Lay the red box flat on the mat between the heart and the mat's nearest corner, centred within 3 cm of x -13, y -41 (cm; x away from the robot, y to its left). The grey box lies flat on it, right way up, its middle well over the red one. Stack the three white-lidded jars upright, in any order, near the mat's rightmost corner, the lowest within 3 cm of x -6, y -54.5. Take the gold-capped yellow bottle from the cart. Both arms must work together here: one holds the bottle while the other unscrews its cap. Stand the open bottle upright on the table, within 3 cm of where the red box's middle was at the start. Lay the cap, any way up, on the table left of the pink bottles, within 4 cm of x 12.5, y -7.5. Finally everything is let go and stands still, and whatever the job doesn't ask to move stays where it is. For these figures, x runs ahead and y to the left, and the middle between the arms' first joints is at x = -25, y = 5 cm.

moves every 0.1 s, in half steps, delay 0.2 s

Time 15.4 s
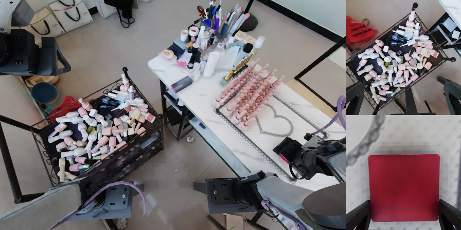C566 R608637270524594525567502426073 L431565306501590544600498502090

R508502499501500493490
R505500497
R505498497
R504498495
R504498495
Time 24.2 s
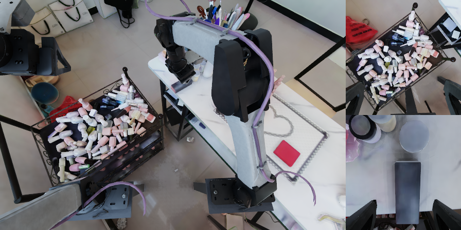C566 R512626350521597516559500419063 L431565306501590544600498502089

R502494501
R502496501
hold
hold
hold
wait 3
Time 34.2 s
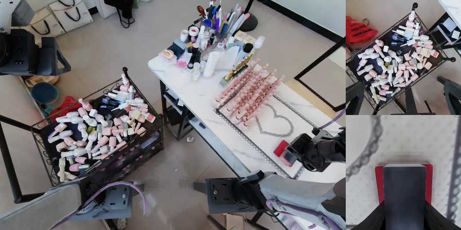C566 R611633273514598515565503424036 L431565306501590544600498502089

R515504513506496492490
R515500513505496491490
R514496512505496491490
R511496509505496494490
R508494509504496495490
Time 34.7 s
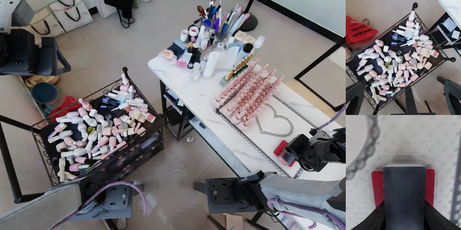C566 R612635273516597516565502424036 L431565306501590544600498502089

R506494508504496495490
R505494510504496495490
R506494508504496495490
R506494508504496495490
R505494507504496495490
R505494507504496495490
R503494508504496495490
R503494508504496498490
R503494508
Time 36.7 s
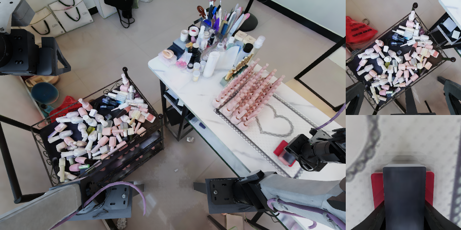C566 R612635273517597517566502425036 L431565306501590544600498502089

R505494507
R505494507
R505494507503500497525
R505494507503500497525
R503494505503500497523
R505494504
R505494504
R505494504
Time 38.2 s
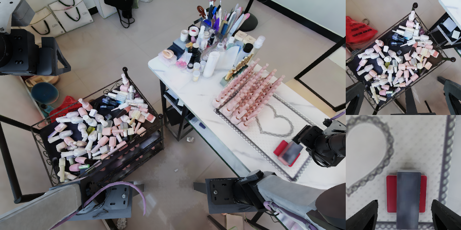C566 R612617280522595523572500430060 L431565306501590544600498502089

R414452542502486507500
R433460535502492504500
R439464537503494500500
R442464543504494495500
R447468544504494495500
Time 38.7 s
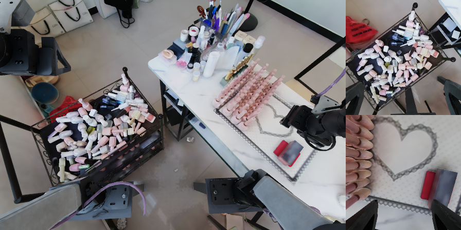C566 R595607291515595529583504444060 L431565306501590544600498502089

R450470546505496494495
R451474551506496492495
R451480551506496492500
R453484555509496492500
R456486560511496491500
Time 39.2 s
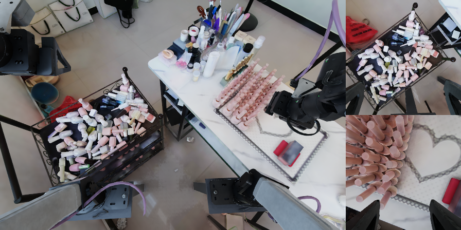C566 R581603301512594533590504456056 L431565306501590544600498502089

R455486564512496492500
R455484572515496492500
R453484573516496493500
R453482573518494492500
R452480575516494493500
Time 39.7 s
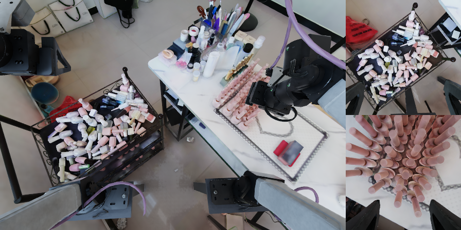C566 R568604311509593537594504467056 L431565306501590544600498502089

R449478578518494492500
R449478578516494493500
R448478576516492493500
R448478576518492494500
R448478576518492494500
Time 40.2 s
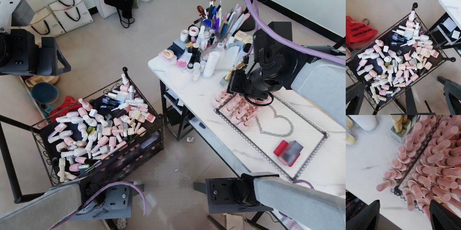C566 R555603323506591542598503479056 L431565306501590544600498502089

R445476577518492494495
R444476578518492494495
R443474575518492494500
R443474575518490494500
R441476576515490495500
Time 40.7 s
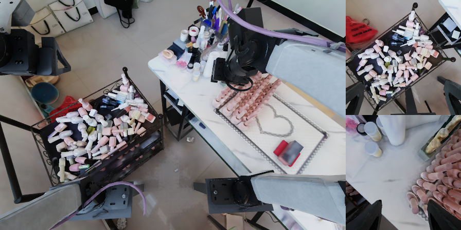C566 R542602335503588547600502491051 L431565306501590544600498502089

R443476575515488495500
R447492578515488495500
R454506579515486495500
R459516576514488493500
R477536567512492495500
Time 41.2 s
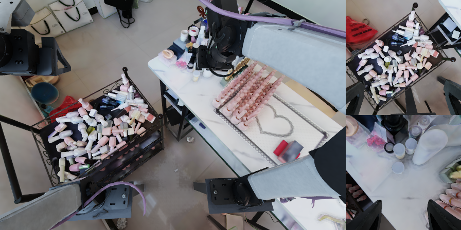C566 R530601347498586551600502500051 L431565306501590544600498502089

R492546559513494498500
R502552549511498499500
R504540538508500499500
R506544526506500500500
R505540522506500500500
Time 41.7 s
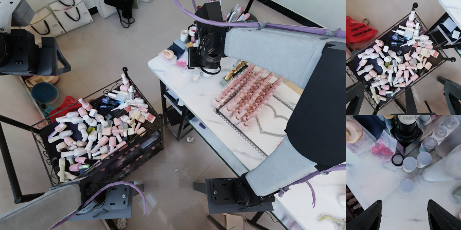C566 R527610356497585553600500505051 L431565306501590544600498502089

R504542520
R506542518
R505538515
R504530514
R501528511
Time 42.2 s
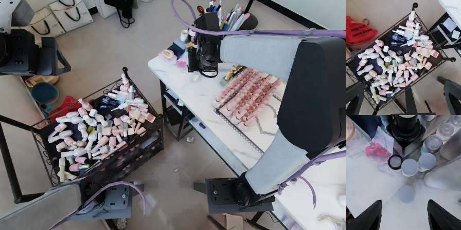C566 R528617359497584554600500506051 L431565306501590544600498502089

R499528510502500501500
R499530507
R500530506
R502524504
R503518503
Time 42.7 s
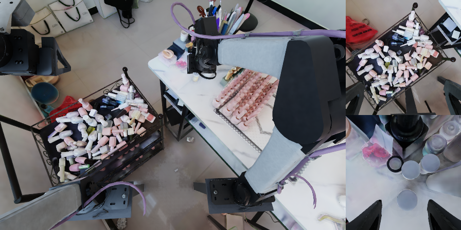C566 R527620360496584555600501506051 L431565306501590544600498502089

R503514503
R503514503
R504514501
R504516501
R504516501
R504516501
R504514501
R504516501
R504514501
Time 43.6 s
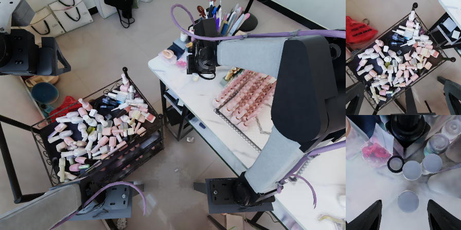C566 R527620360496583555600501506051 L431565306501590544600498502089

R503510503
R504508501
R504508501
R504508501
R504508501
R504510501
R504508501
R502506501
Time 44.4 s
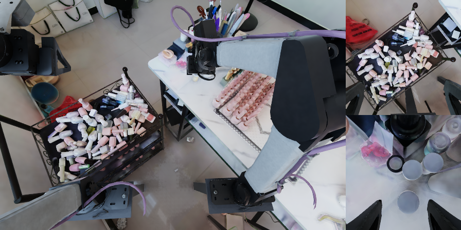C566 R527621360496583555600501506051 L431565306501590544600498502089

hold
hold
R502508501
R502514501
R502516501
R503516500
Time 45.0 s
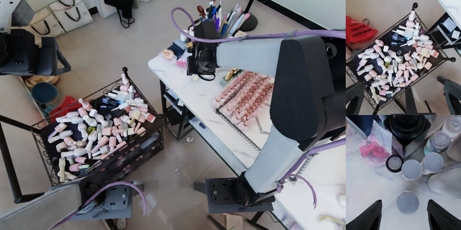C566 R527622360496583555600501506051 L431565306501590544600498502089

R503516503
R503512503
R503514503
R503516503
R503512503
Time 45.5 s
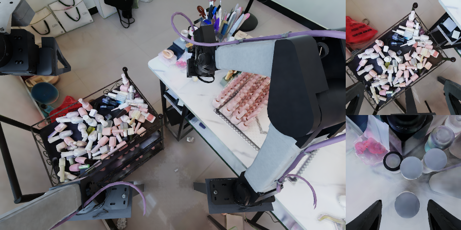C566 R528625360496584555600501506051 L431565306501590544600498502089

R503514503
R503514503
R502512501
R502516501502500501495
R503516503502500501495
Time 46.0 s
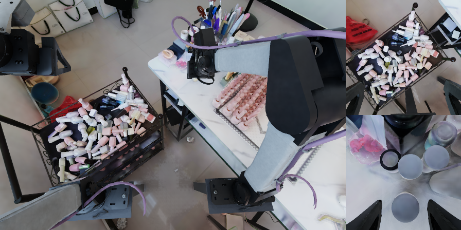C566 R528628360497584555600500506051 L431565306501590544600498502089

R503514503
R503508503
hold
hold
hold
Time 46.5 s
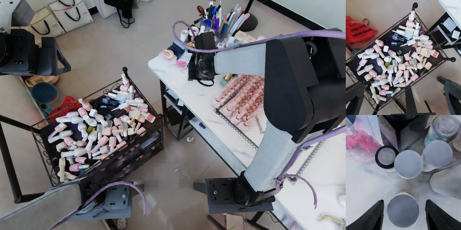C566 R529630360496583555600501505047 L431565306501590544600498502089

hold
hold
R500500500500500500460
R500500500500500500460
R500500500500500500471
